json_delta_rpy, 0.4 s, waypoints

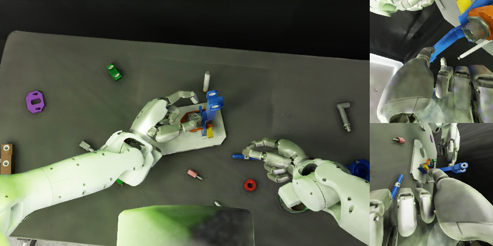R 383 -159 99, 13 93 -35, -39 37 84, 30, tips -51 -71 199, -48 -108 198, -29 -73 101, -9 -77 96, 10 -85 87. L 473 -27 159, 18 -94 -28, 98 19 0, 34, tips -46 75 196, -46 117 195, -23 80 98, -2 81 92, 15 86 84. Camera 175 2 1053, 28 0 -96, 0 -100 0

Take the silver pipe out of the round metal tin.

{"right": {"position": {"x": -45.0, "y": -60.6, "z": 12.6}, "rotation": {"roll": -19.5, "pitch": -15.3, "yaw": 20.7}, "grip": 0.41, "thumb": {"thumb_x": -1.2, "thumb_y": 2.8, "thumb_z": 0.9}, "index": {"index_x": -1.3, "index_y": -3.1, "index_z": 1.0}, "middle": {"middle_x": 0.0, "middle_y": 0.1, "middle_z": 0.1}}, "left": {"position": {"x": -0.1, "y": -0.1, "z": 0.2}, "rotation": {"roll": 0.0, "pitch": -0.1, "yaw": 0.0}, "grip": 0.38, "thumb": {"thumb_x": 0.1, "thumb_y": 0.3, "thumb_z": -0.1}, "index": {"index_x": 0.1, "index_y": -0.2, "index_z": 0.0}, "middle": {"middle_x": 0.0, "middle_y": -0.1, "middle_z": 0.1}}}
